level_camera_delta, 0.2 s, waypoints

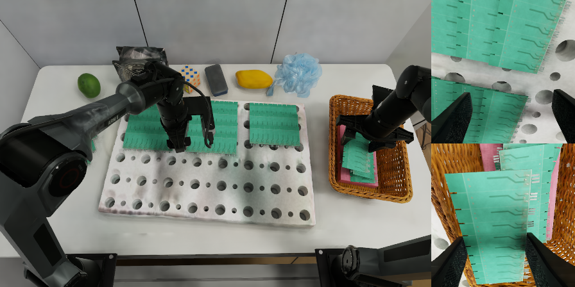R 353 611 308, -5 100 -1, 96 5 -27, 60. L -96 638 350, 0 100 5, 21 5 -98, 80. Camera 730, 0 89 45, 100 0 0

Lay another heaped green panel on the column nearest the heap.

R447485502499537496495 L417500503495469504500
